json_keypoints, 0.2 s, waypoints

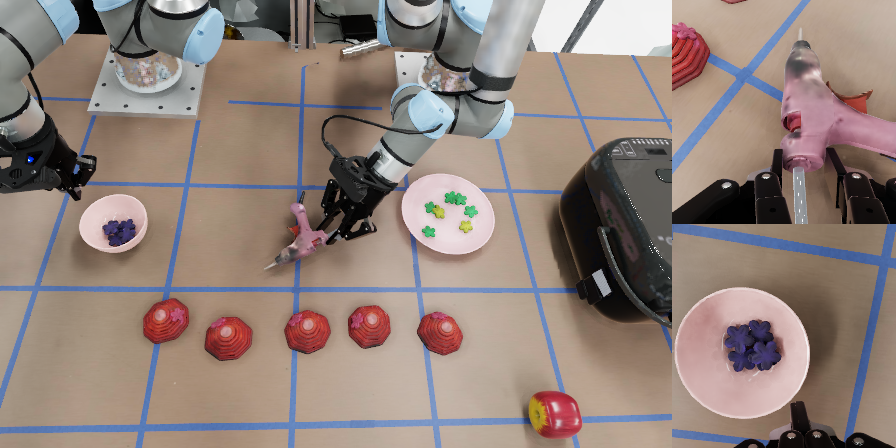R 417 -400 121, 0 0 -100, 18 -98 0, 0. L 451 56 44, 33 -53 -78, -85 -52 -1, 32. Camera 857 11 802, -49 7 -87, 2 100 7
{"right": {"points": [417.1, -399.5, 241.2, 415.4, -389.8, 121.2, 419.0, -409.5, 121.3]}, "left": {"points": [411.6, 119.9, 137.5, 429.3, 42.5, 43.9, 473.5, 69.5, 44.2]}}

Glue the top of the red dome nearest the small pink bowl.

{"right": {"points": [417.0, -399.7, 241.2, 415.4, -390.0, 121.2, 419.0, -409.8, 121.2]}, "left": {"points": [369.9, 134.6, 138.9, 406.6, 64.0, 48.5, 423.1, 75.5, 48.5]}}
